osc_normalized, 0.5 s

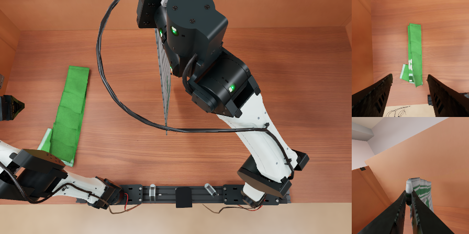R 377 52 599, 95 30 5, 29 -90 -33, 12. L 257 513 288, 45 -4 -89, -7 -100 1, 62. Camera 12 12 890, 32 1 -95, 0 -100 -1

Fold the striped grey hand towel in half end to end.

[-0.013, 0.033, 0.011, 0.013, -0.006, 0.023, 1.00, 0.000, 0.000, 0.000, 0.000, 0.000, 0.000, -0.36]
